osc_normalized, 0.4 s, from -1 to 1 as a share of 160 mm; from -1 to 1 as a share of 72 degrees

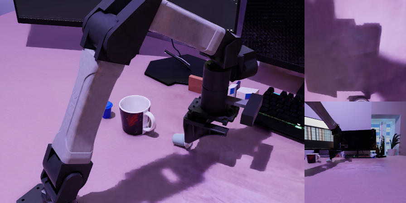R 335 -100 41, 0 2 -100, -99 -14 0, 51. Camera -336 -441 611, 70 47 -54, 56 -83 0

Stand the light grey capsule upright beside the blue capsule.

[-0.016, 0.004, -0.009, 0.003, 0.007, 0.001, -0.18]
